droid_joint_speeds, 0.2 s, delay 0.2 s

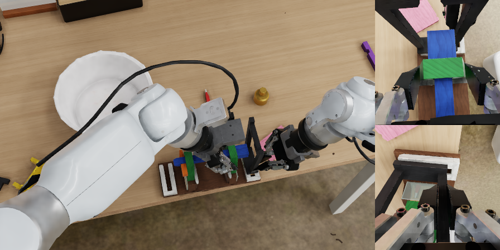R joints 26 36 -69 89 -144 22 59, 513 -159 47, 8 50 -86, -100 3 -8, 11. L joints -41 -75 91 -71 -71 24 44, 539 -111 69, -3 -50 -86, -100 5 0, 52. Camera 181 80 1010, 44 -11 -89, -24 -97 0

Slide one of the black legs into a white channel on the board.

[-0.01, -0.01, 0.00, 0.02, 0.00, 0.00, -0.01, 1.00, 0.01, 0.00, 0.00, 0.02, 0.00, -0.01, 0.00, 0.89]
